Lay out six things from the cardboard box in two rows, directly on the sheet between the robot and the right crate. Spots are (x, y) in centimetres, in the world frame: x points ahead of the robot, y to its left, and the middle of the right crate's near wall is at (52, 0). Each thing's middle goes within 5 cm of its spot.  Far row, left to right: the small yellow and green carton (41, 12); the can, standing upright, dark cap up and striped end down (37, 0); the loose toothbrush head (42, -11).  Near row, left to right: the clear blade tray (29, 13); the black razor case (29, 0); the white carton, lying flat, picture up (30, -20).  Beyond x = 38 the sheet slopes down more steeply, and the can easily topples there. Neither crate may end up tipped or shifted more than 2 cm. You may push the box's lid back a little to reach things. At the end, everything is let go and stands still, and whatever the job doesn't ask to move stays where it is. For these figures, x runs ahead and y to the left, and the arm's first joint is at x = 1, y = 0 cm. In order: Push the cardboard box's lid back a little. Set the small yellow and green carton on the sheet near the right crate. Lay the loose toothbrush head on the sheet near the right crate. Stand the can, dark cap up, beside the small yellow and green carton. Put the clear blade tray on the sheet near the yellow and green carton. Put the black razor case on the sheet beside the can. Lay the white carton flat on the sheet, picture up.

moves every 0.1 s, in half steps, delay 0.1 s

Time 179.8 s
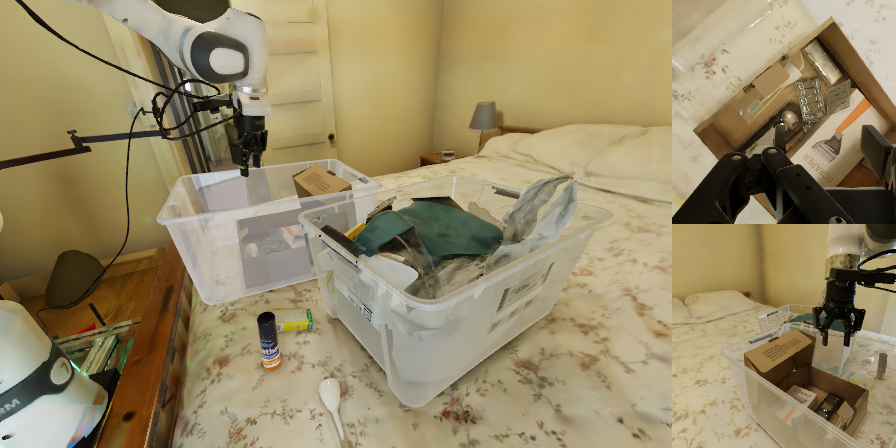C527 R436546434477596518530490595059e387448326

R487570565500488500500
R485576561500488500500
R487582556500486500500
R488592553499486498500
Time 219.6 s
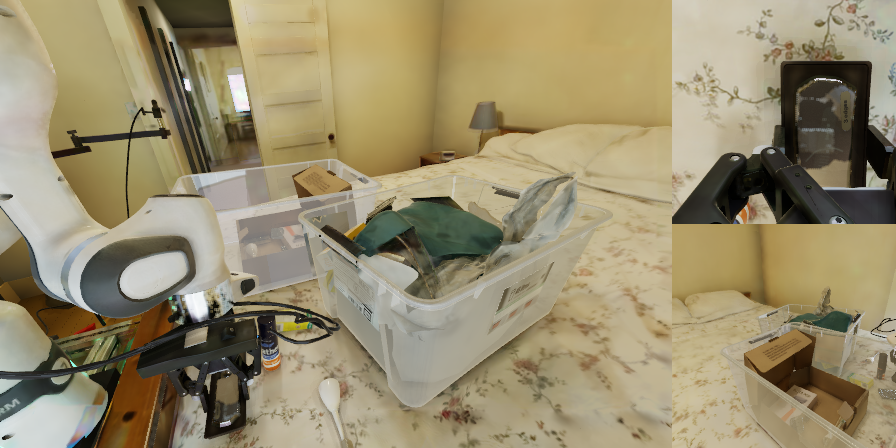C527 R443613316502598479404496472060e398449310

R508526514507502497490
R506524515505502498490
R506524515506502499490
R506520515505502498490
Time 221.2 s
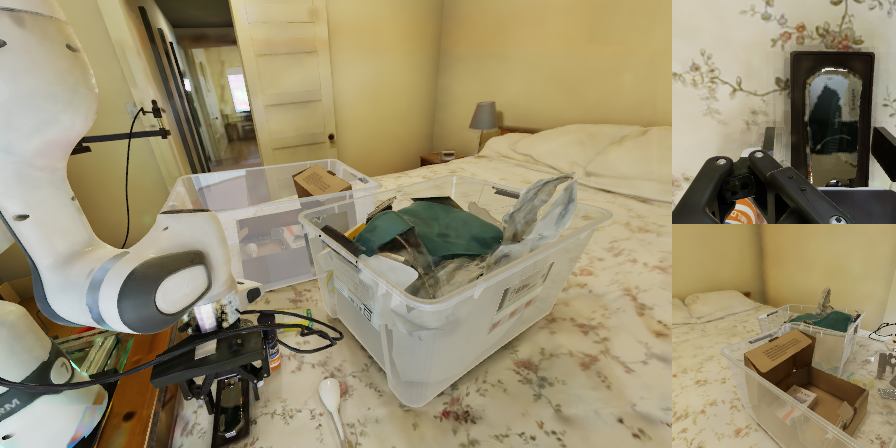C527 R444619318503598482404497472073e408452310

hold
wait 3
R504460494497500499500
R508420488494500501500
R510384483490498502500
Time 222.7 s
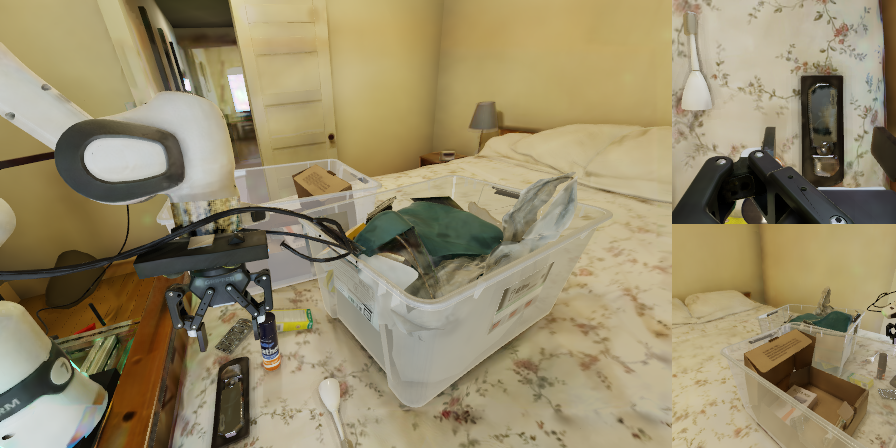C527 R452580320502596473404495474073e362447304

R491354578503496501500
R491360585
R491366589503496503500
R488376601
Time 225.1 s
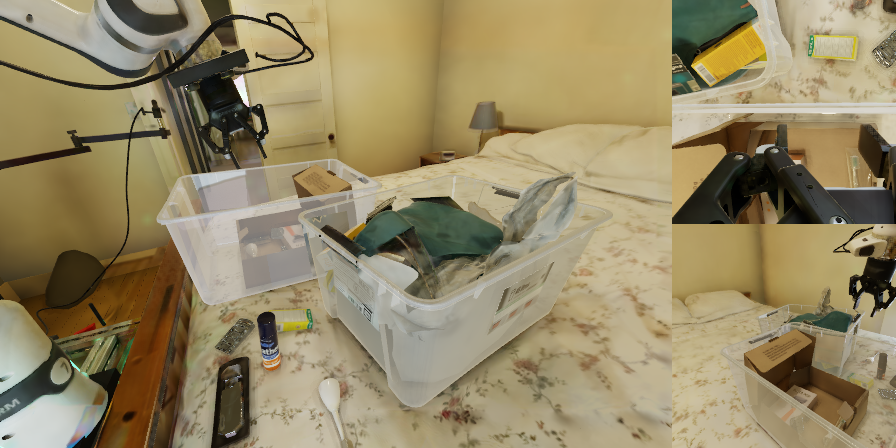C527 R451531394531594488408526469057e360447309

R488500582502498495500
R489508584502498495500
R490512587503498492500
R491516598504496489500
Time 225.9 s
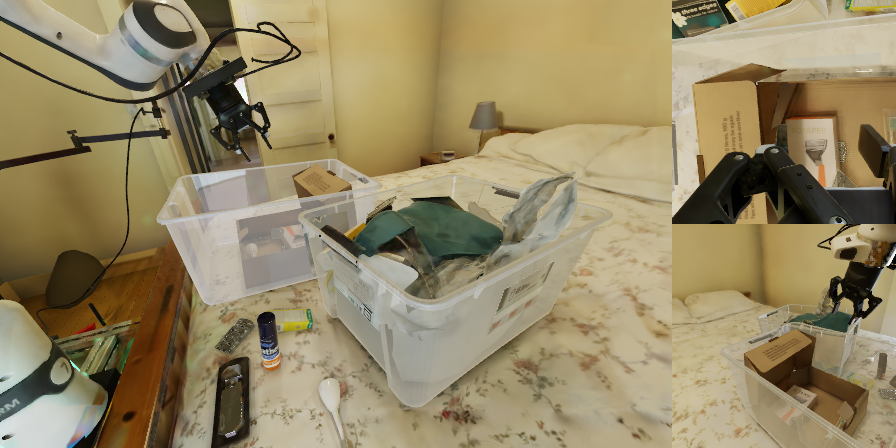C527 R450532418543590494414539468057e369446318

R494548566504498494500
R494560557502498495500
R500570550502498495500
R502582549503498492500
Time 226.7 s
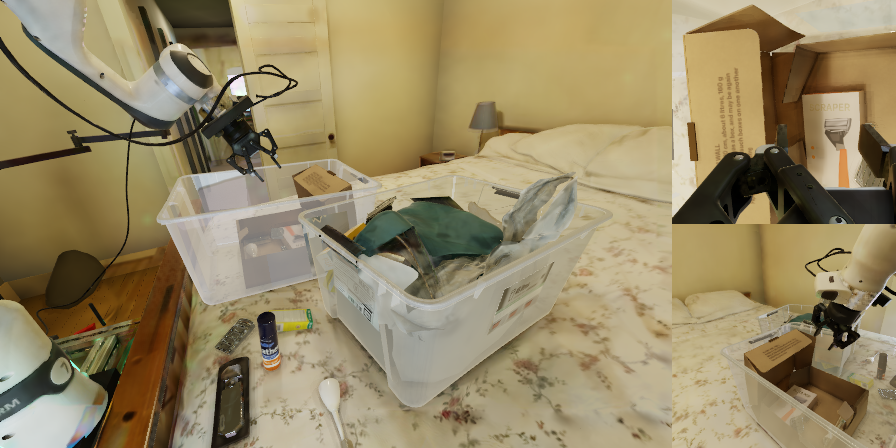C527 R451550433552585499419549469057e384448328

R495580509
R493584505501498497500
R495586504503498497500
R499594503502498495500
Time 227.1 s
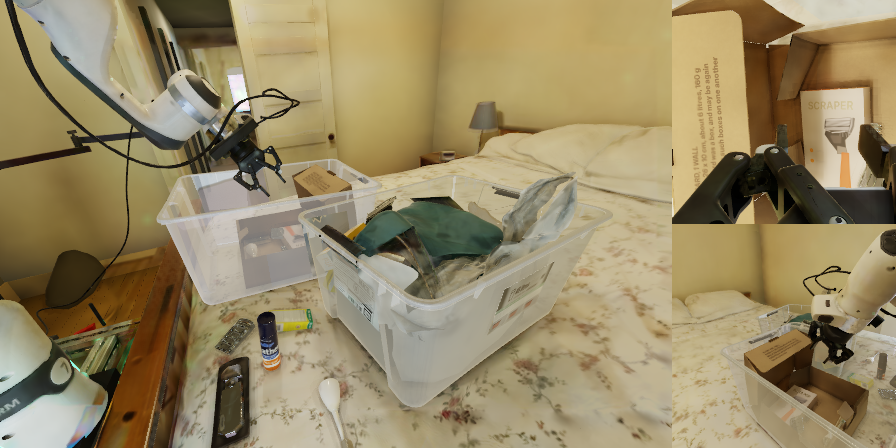C527 R452561435555584501421552469057e391451333

R497580499
R499584498500500496500
R500584500502500495500
R503588501502498495500
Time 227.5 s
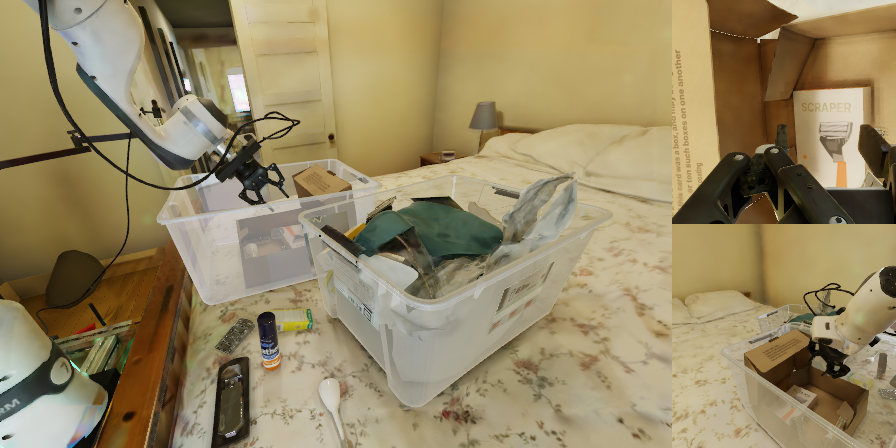C527 R452573435558582502423555469057e397454338

R500576500501498497500
R500570500501500497500
R501558502
R502548504502500495500
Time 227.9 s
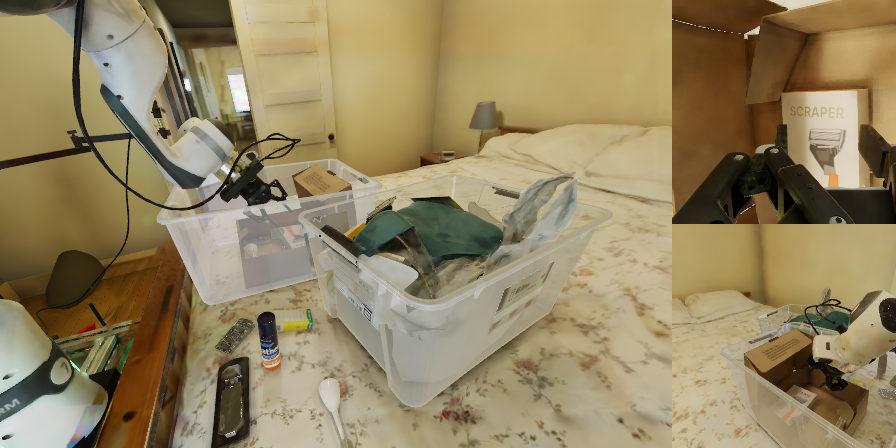C527 R453585435560580503424558469057e403458342

R503540507
R503534507
R503526507
R502522505
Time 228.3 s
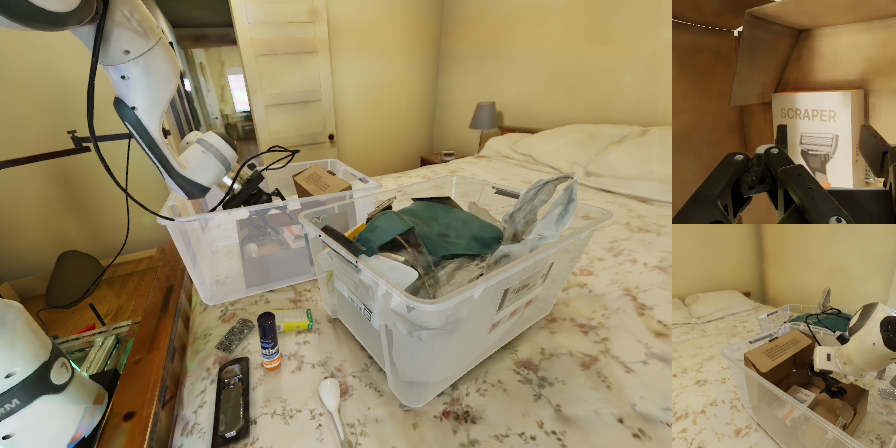C527 R453591435561579504426559469057e405461345

R504518505501500497500
R504518505
R503518503
R502514504
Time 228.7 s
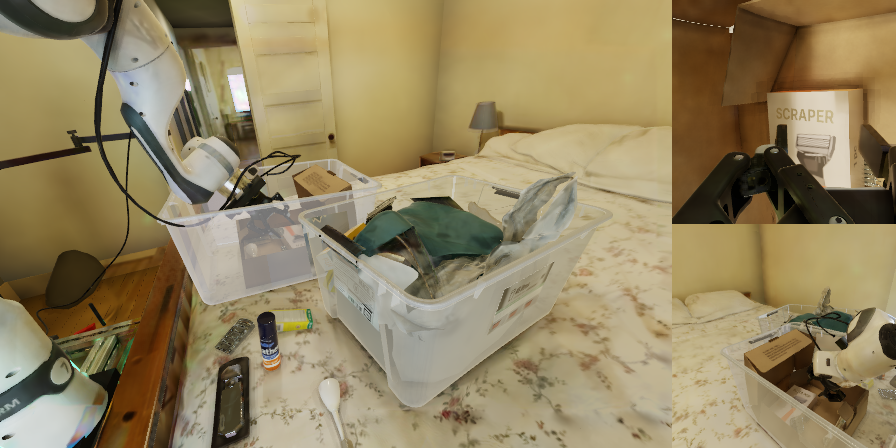C527 R453595436562578505426560470057e407462347

R502508504
R502502504
R503498503
R503496503
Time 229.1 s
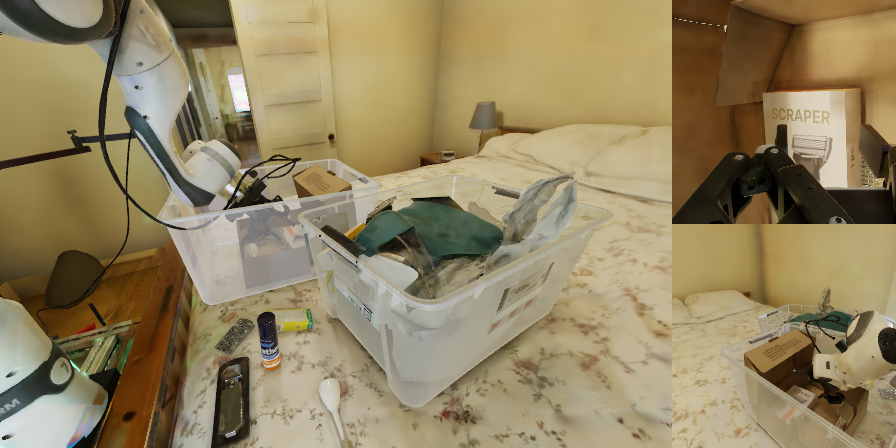C527 R453597436562578505426560470057e408463348

hold
hold
hold
hold
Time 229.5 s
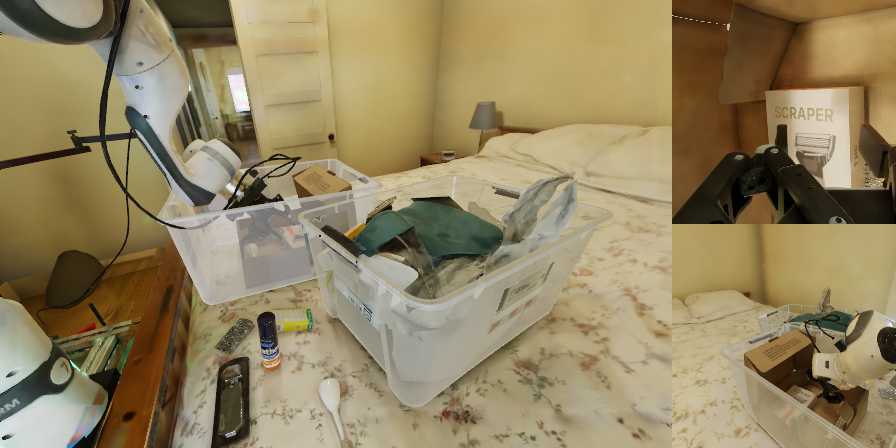C527 R454596437562578506426561470057e408464348

hold
R501526497
R501550497
R501570497497502499500
R501576502
R502564504
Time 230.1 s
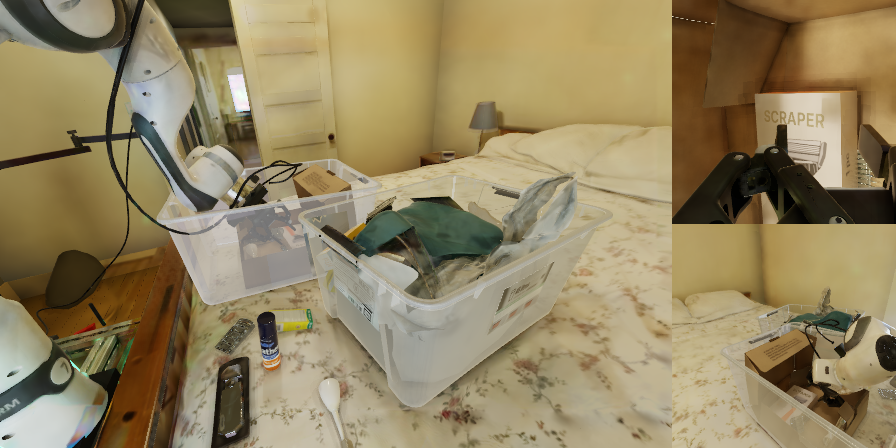C527 R454602436562578505426560469057e409466351

R508552509
R516536512
R518522512
R520516511
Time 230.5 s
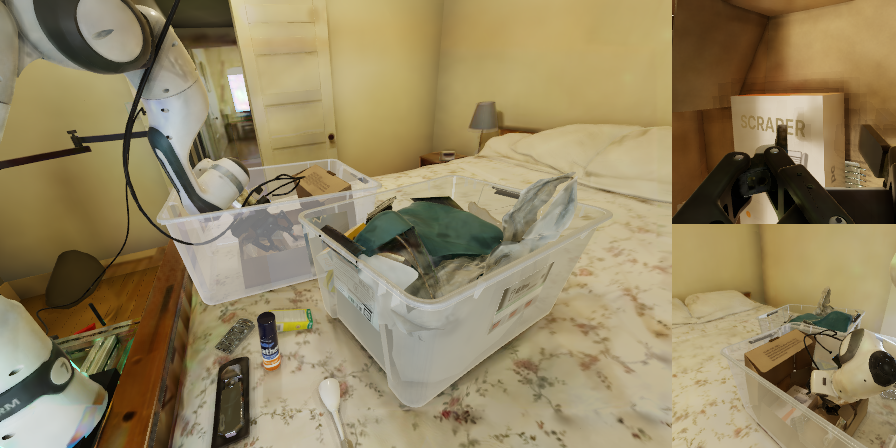C527 R454610436561579504426559469057e413471355

R517514510
R515512509
R512512508
R512514508
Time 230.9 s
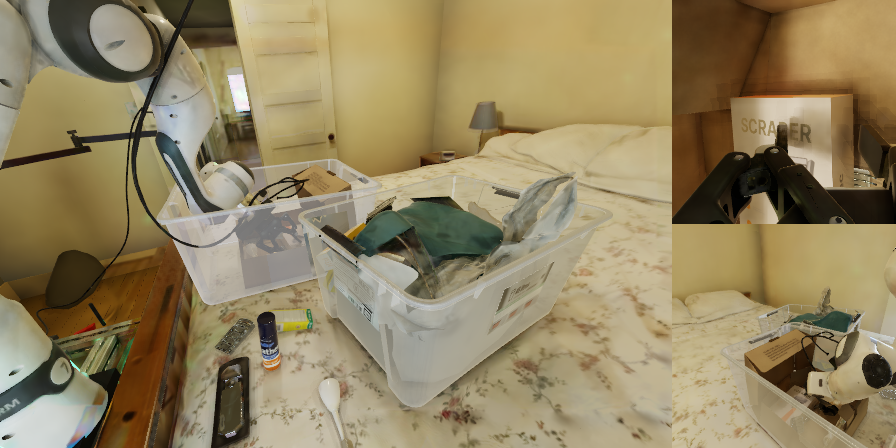C527 R457613437562579504426559469057e415474356

R512514508
R510512507
R505510507
R502506505
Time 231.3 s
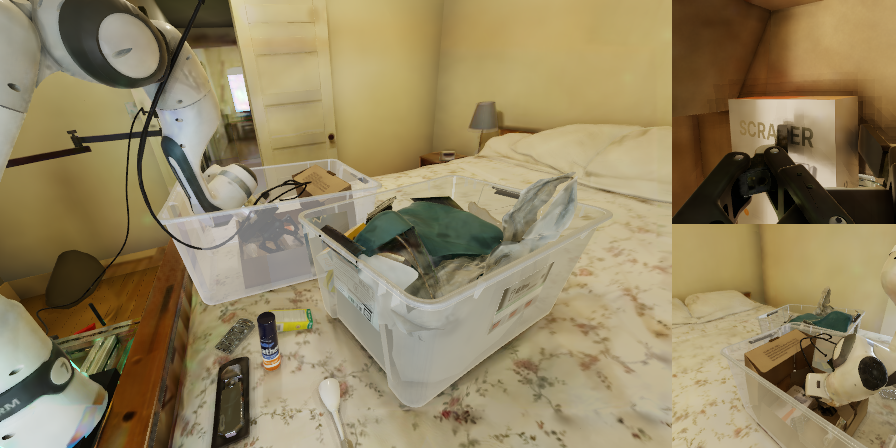C527 R458614437562579504426560469057e416475357

R502506504
R501506502
R501506502
R500506500
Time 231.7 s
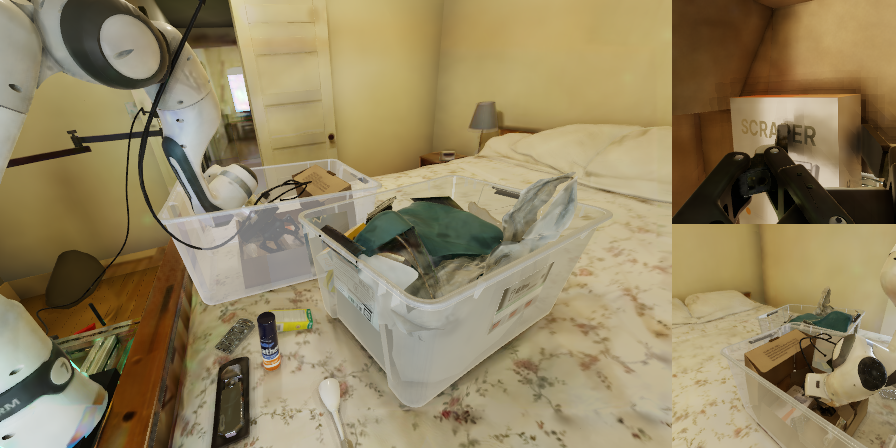C527 R458614438562578504426560469057e416475357

R500506500
R500506500
R498506501
R497506499
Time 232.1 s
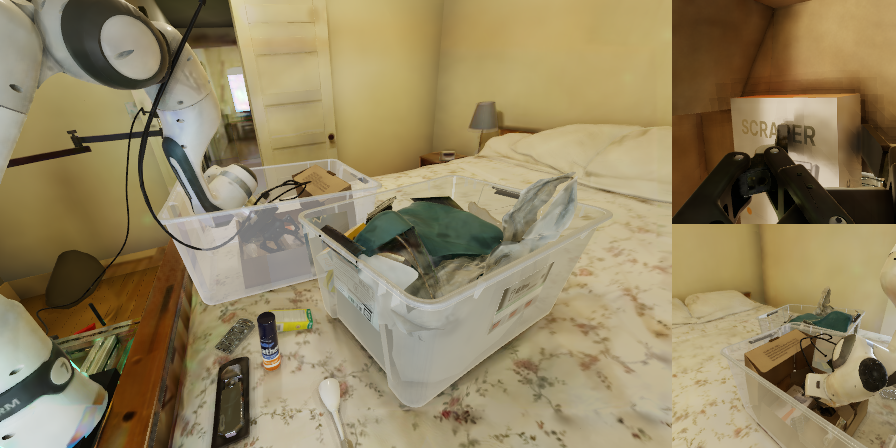C527 R458614438563578504427561470057e416476357

R497506499
R497506499
R497506499
R497506499
R497506499
R497506499
R497506499500500500460
R497506499500500500460
R499504498500500500460
R501504497498500501460
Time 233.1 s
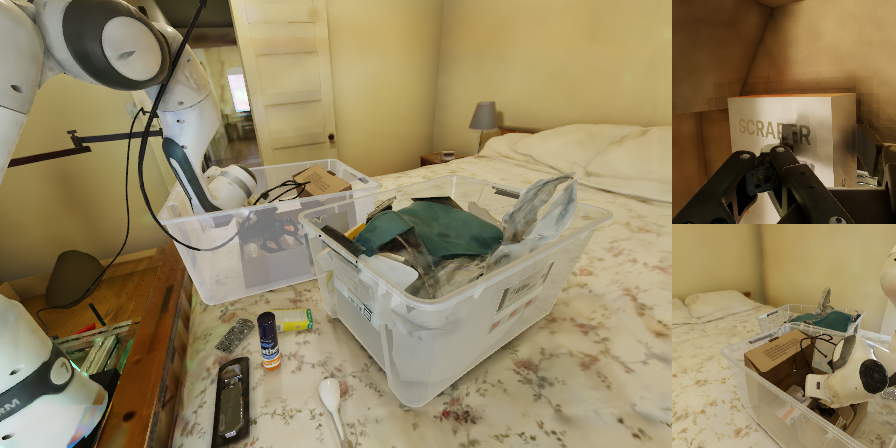C527 R458615438563577504427561470050e415476358

R501504497499500503460
R501504497499500503460
R501504497
R501504497
R501504497
R501504497
R501504497
R501504497
R501504497
R501504497
R501504497
R501504497
R501504497
R501504497
R501504497
R501504497
R501504497
R501504497
R501504497
R498492496
R497480497
R495466493
R492452492
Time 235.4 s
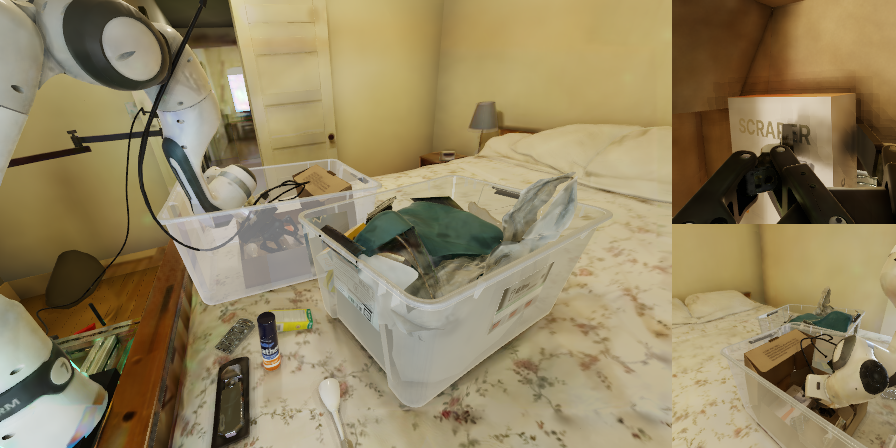C527 R458615438563577504427562470050e415476358

R488436492
R485422487499500503460
R481410482498500501460
R480402478496498502460
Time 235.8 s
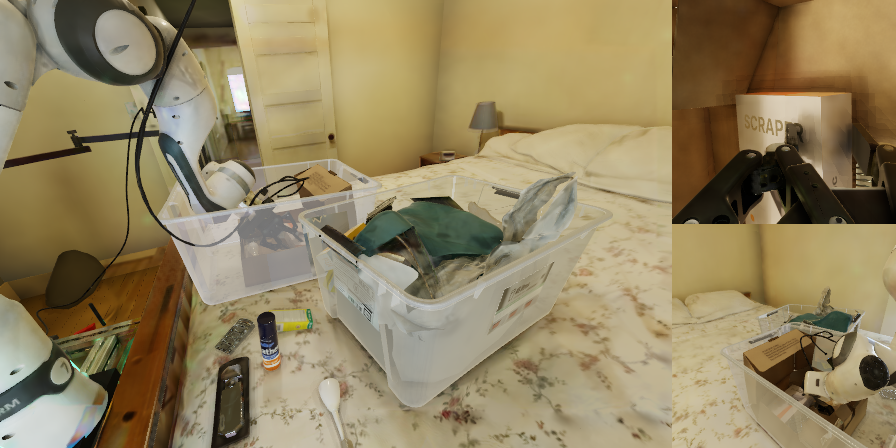C527 R458611439563577504427562472043e414474357

R475396467496498502460
R474390457496498502462
R470386446496496502465
R465384439495494504465
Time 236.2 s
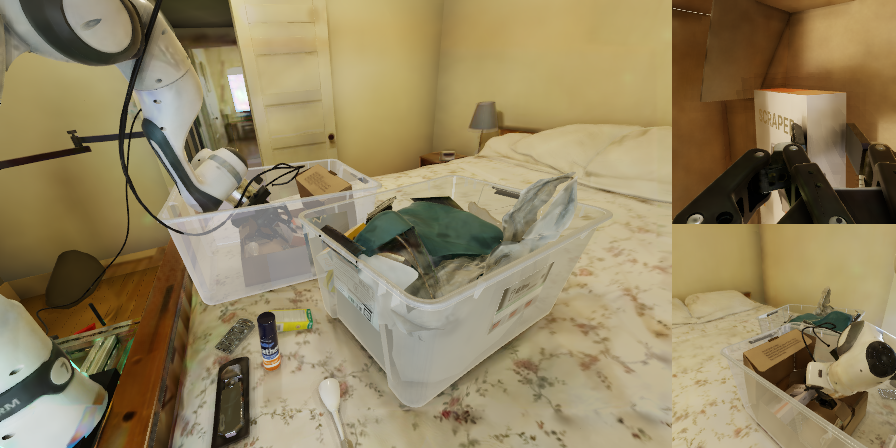C527 R455601439563578504426561472036e410467352

R455384432493490510465
R447386429491484515490
R460408439492486512490
R476432450496490506490
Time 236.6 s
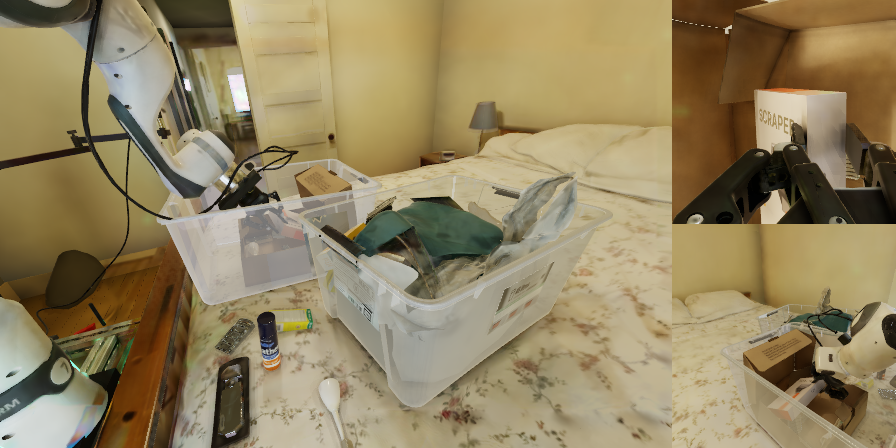C527 R449590434558581503424556468036e403459345

R486456463499492503490
R489472470499494503490
R491478475
R494476481
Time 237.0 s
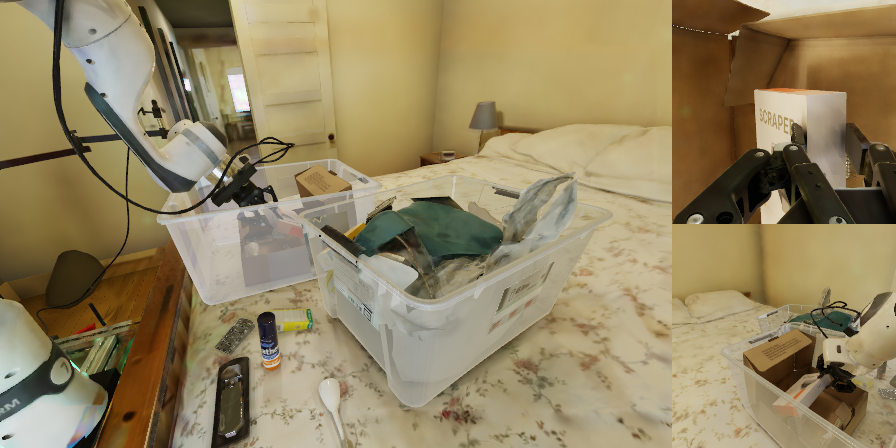C527 R447586431557582504424555466036e398455340

R495474485
R498474490
R499480494
R499490498
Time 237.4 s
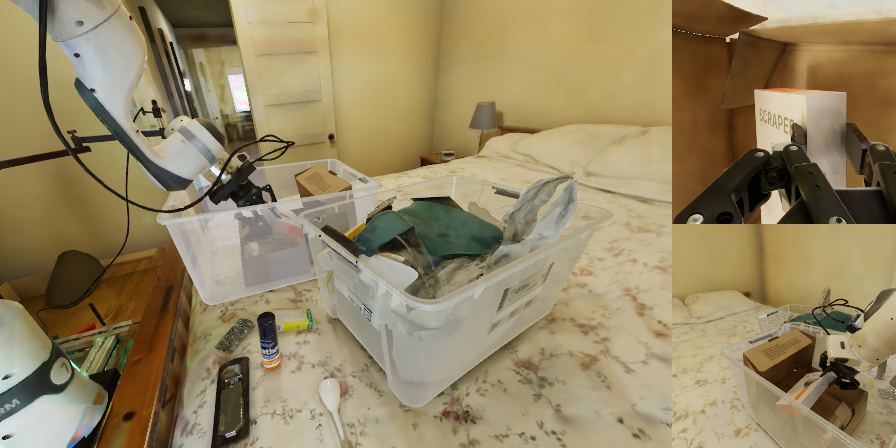C527 R447583428556582505424554465035e396454337

hold
R502504504
R502506505
R502506505
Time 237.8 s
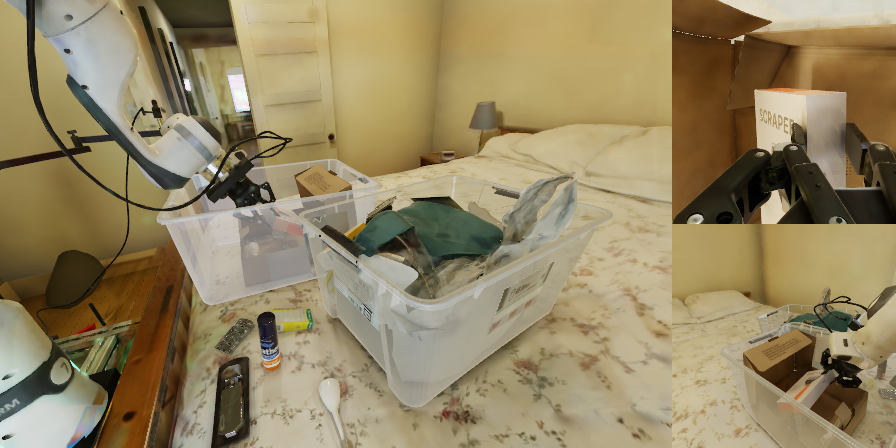C527 R447582428557582505424555464035e395453336

R501506506
R501506506
R501506506
R501506506
R501504506
R502502505
R502500505
R502500504
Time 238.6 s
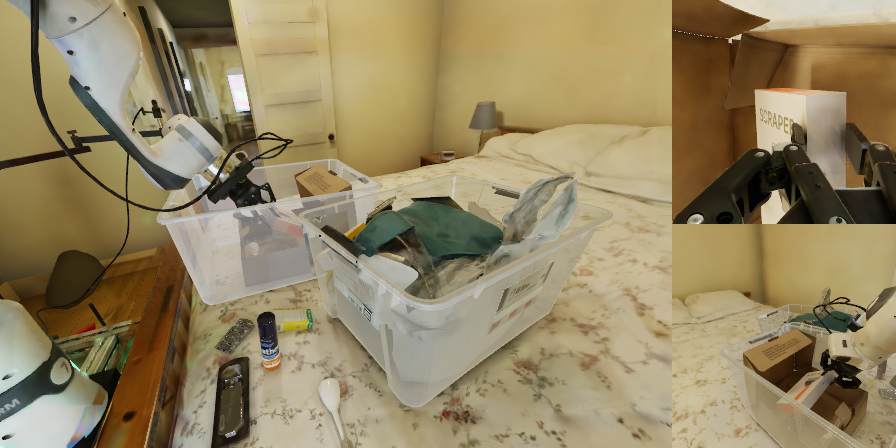C527 R447583428557582505424554464035e395453337

hold
hold
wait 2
R497450493
R490402487
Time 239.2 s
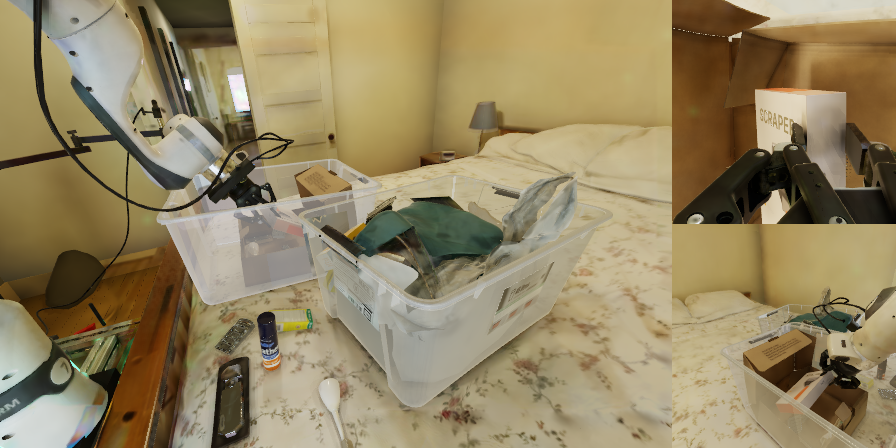C527 R447583429556583505424554465035e395453336

R485356480
R482324475
R486362469499498492490
R484366454496498491490
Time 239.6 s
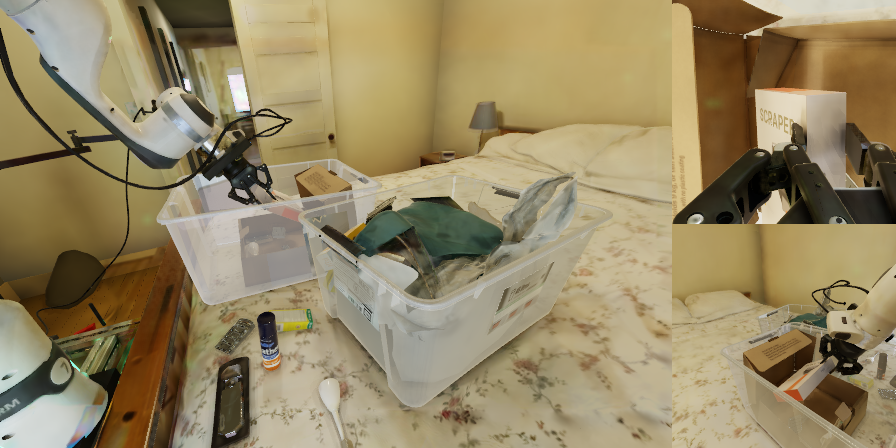C527 R445566431554584506422552466035e386449330

R481372443495500493490
R481360432493502494490
R481346423495502493490
R483346402493516490490
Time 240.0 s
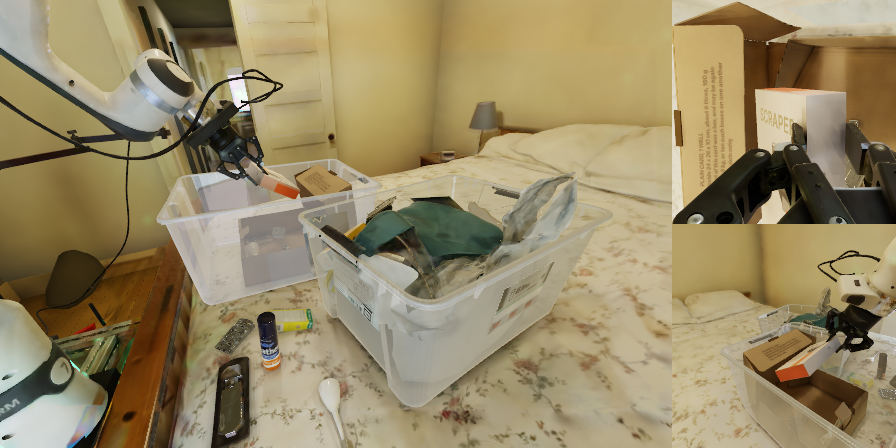C527 R444547427555584507423553466035e372446320

R485356386495532489490
R488374368494546487490
R488388359494552487490
R493414365497548488490
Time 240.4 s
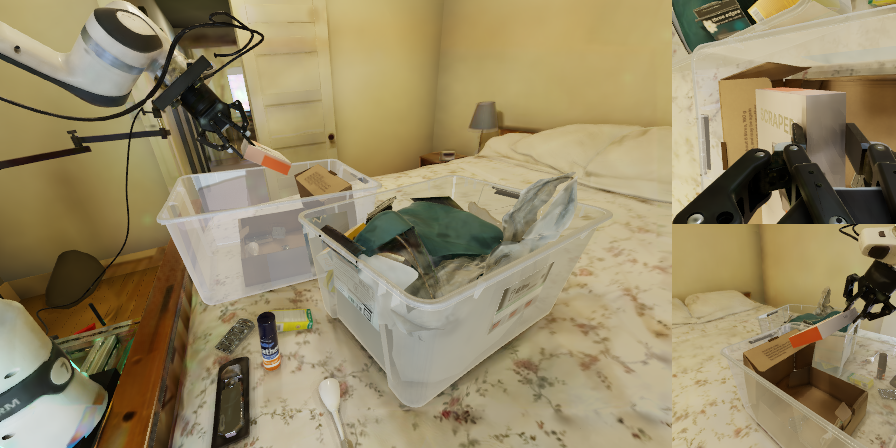C527 R443526414559581497421557476035e358447309

R495436373498544490490
R495454380500540491490
R497474403499532494490
R498484400499534494490
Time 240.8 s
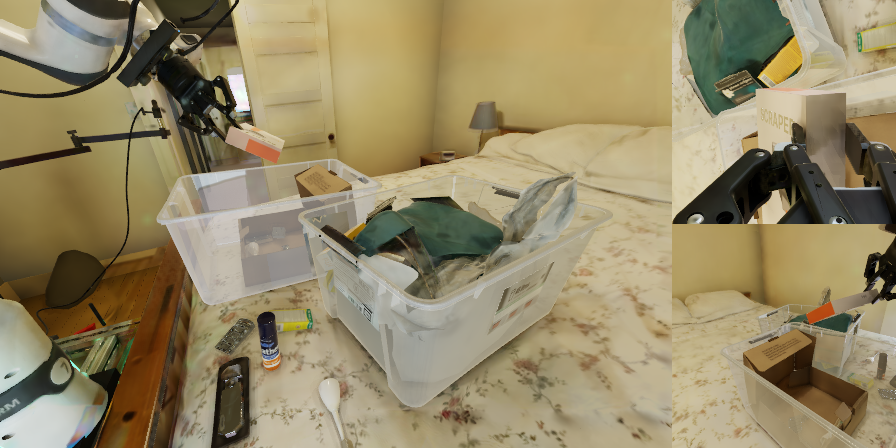C527 R442517400561578485420560489035e350449302

R497490394499540492490
R497492399499538492490
R496496392500542491490
R495498389500544489490
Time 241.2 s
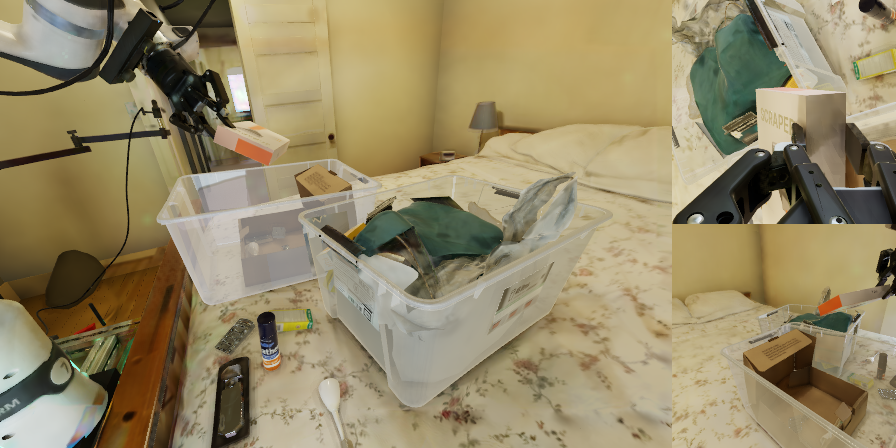C527 R443514387559577475421562502035e345452299

R495500395500542489490
R494502391500542489490
R494506387500542489490
R491508386500542489490
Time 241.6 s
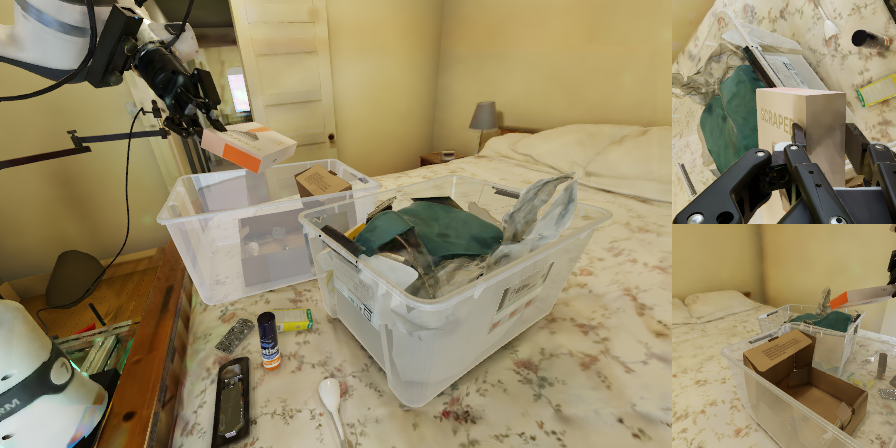C527 R443514374556575464425564516035e341454297

R492512383500544489490
R492516381499544487490
R492518383500544489490
R494524382498544490490
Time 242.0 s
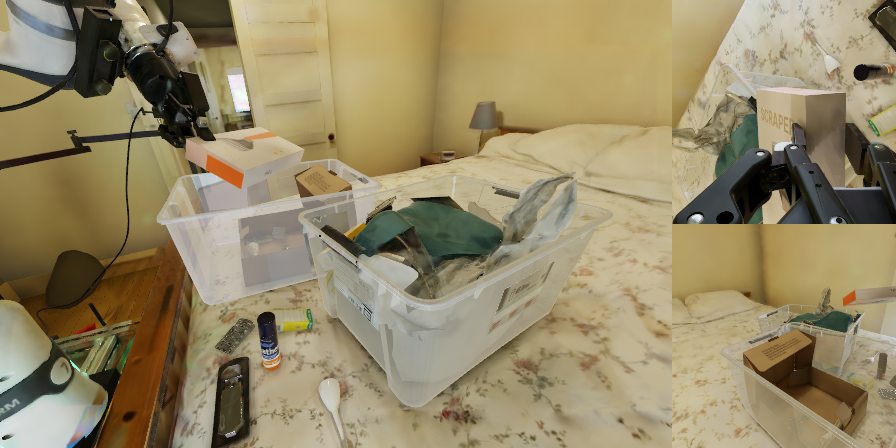C527 R443516361552572454432567529035e336456297

R494528382498546490490
R493530390498544490490
R494536391497542488490
R494540391497540488490
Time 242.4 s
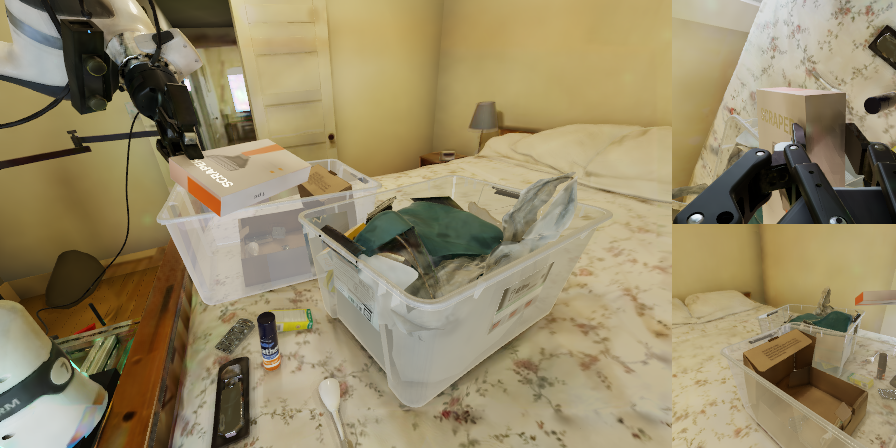C527 R443521347544571445441569541035e333458297

R495540393497540488490
R495546395497536488490
R499550398498532490490
R502556401498528490490
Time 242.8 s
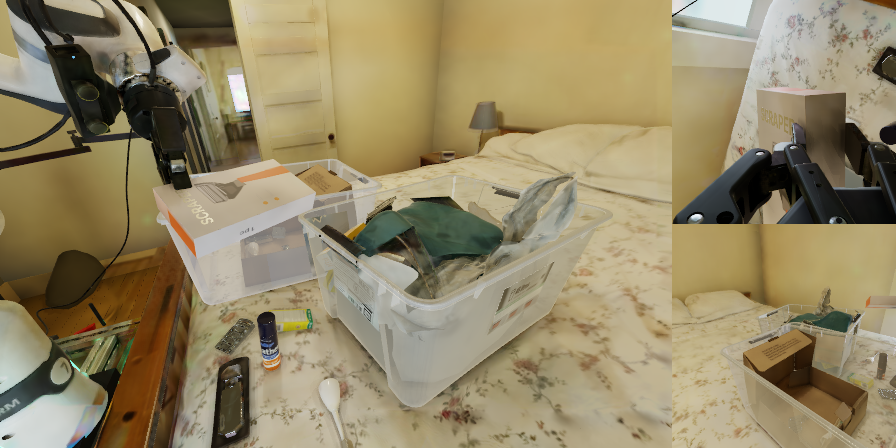C527 R443528335536569437450571550035e330459299

R507544421498520490490
R508548424497518488490
R511554425497518488490
R511564421497520488490
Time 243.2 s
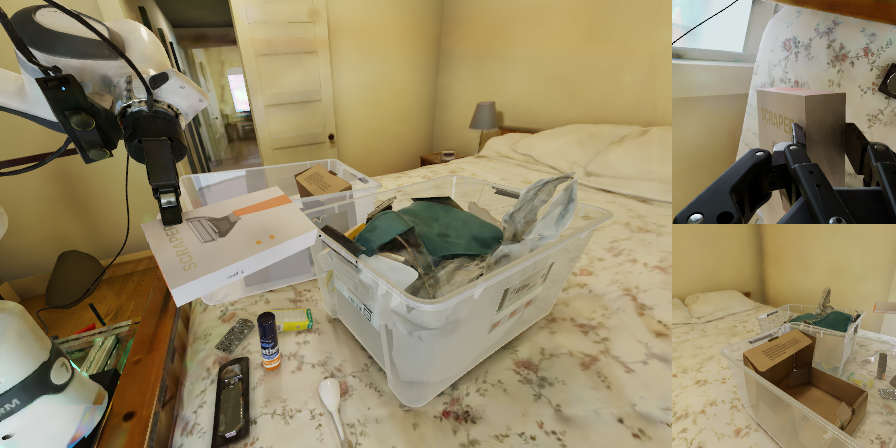C527 R443536325530569434457571555035e329460300

R511554432495516489490
R511558432496516491490
R512564433496518491490
R513574431496520491490
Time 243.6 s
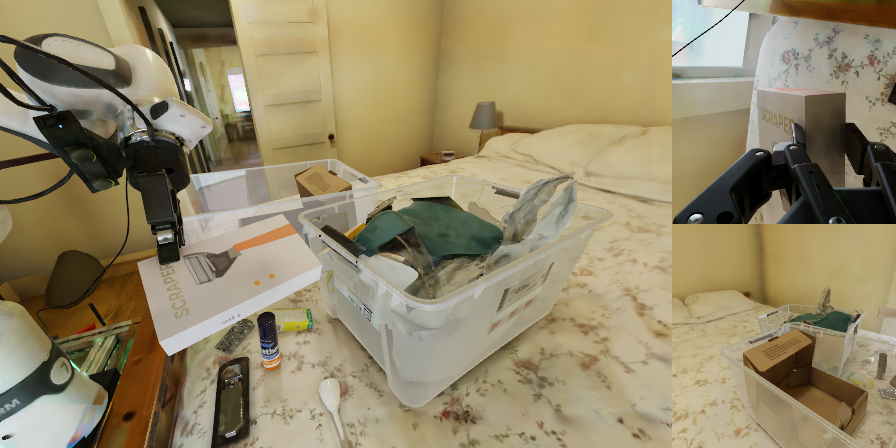C527 R444545317527568432463573558035e329460302

R513562440497518493490
R511566441495518493490e548470529
R512570438495518493490e559466531
R512578433495520493490
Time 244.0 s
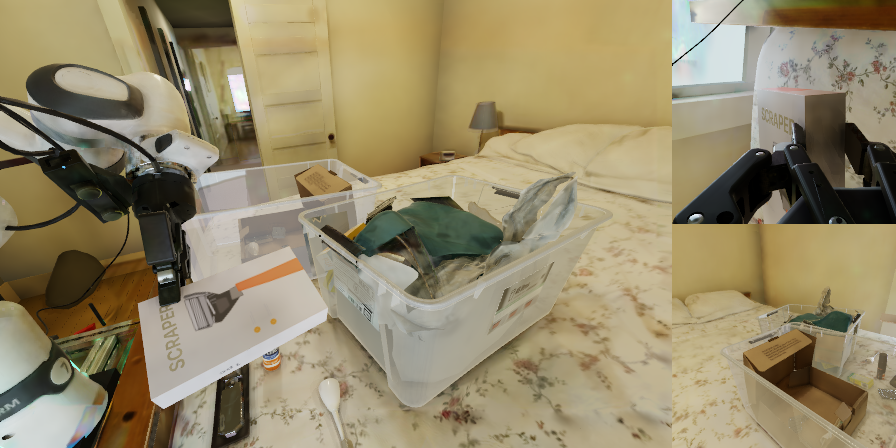C527 R445554309523567430470574560035e333457307

R508568444496518495490
R507570442498518496490
R509574441498518495490
R509580435498520495490
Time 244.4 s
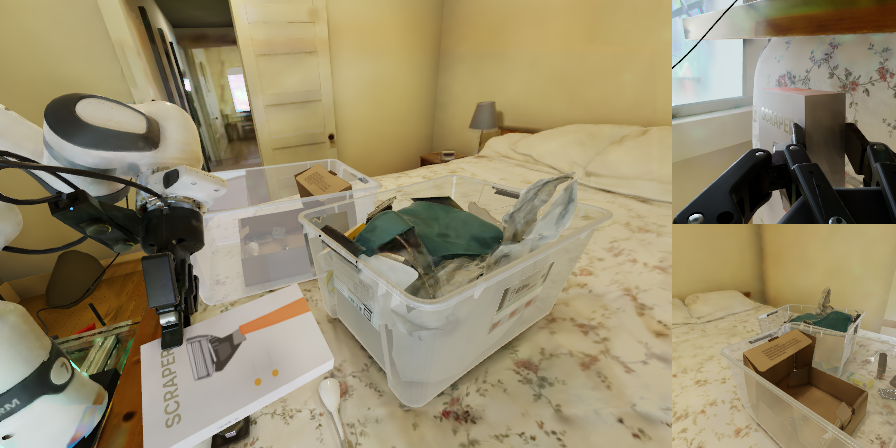C527 R446564302519567428476574562035e342453312

R504570444497518497490
R503574446497518497490
R505578447497518497490
R508584444496520495490
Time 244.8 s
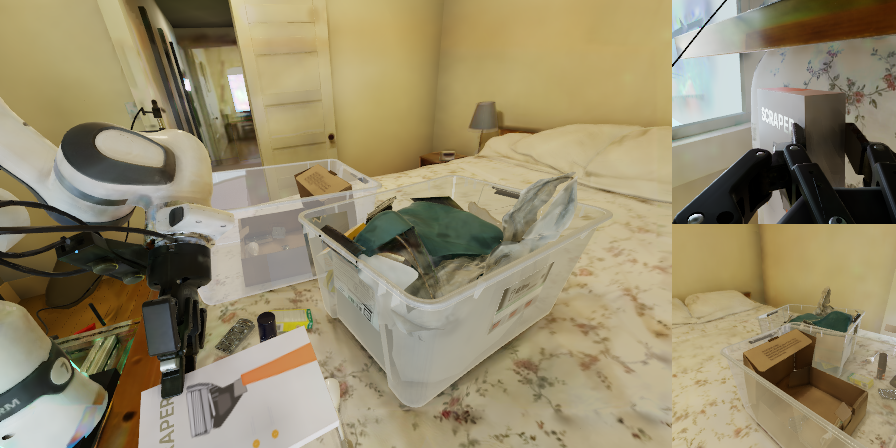C527 R447574295514566426482575564035e354449316

R507572456497516497490
R506580464499514498490
R506586473499510498490
R506584478499508498490
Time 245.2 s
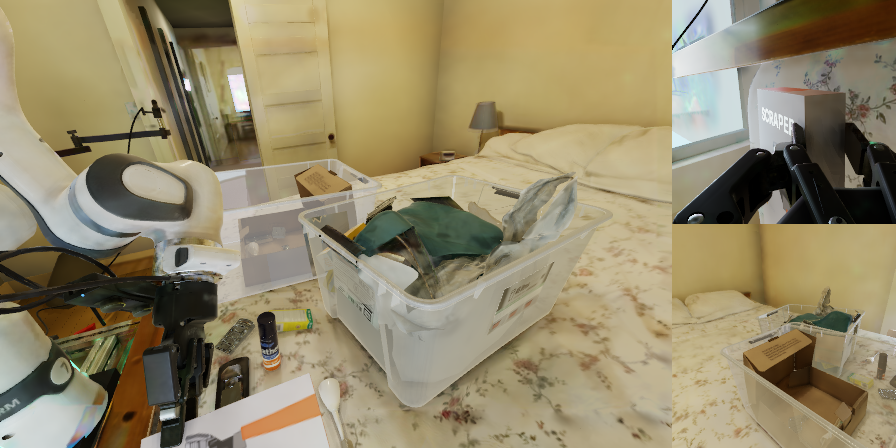C527 R448584288510565425488576564035e371446317

R502586484499506498490
R501580493
R501570497
R501560497
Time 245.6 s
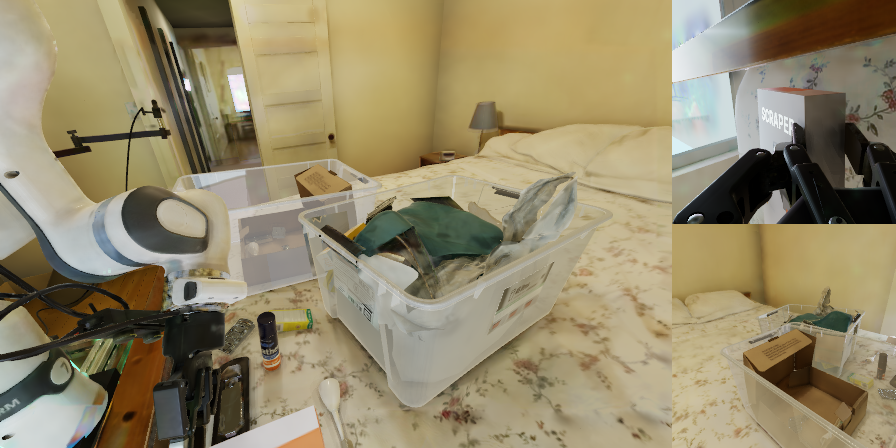C527 R447595286509566425490575565035e388447315

R501548493
R502536490
R501528487495502498490
R502522484493502499490
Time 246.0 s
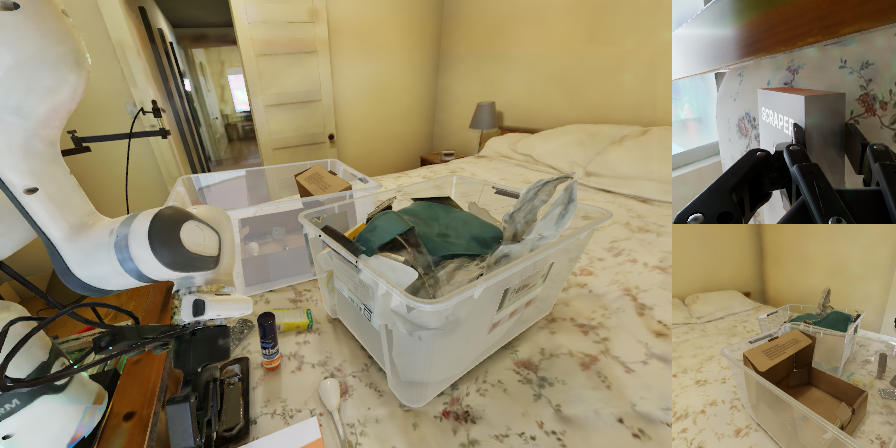C527 R447602287508567426490574566034e399449312

R501516482493502499490
R501514482493502499490
R501512482493500499490
R500510480492500497490
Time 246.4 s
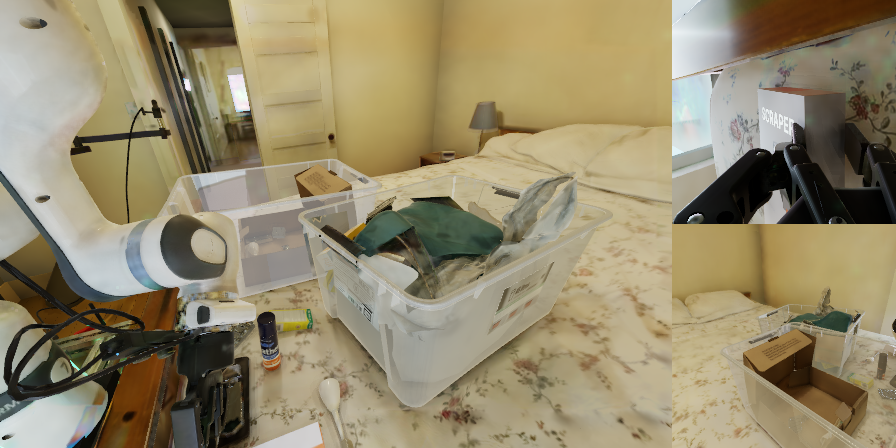C527 R447605288507567426489574566034e404451311

R500508480492500497490
R499504483494500496490
R500502485
R500502485
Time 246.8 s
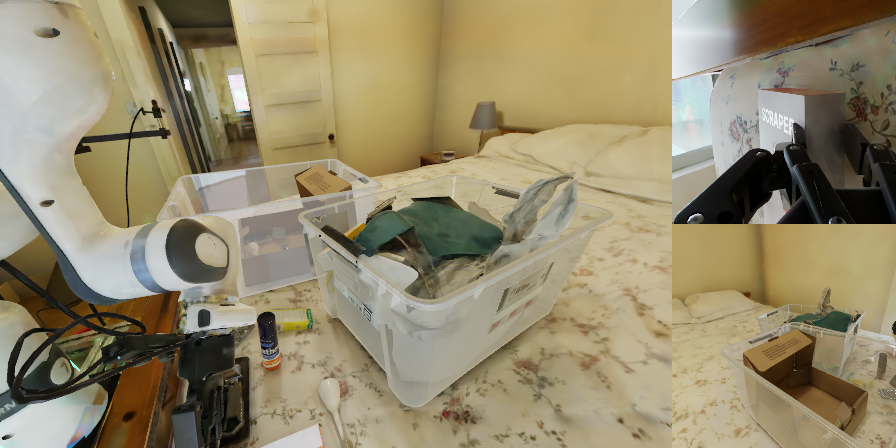C527 R447606287508567426490575566034e406452310

R500502485
R500502485
R498500486
R500500489
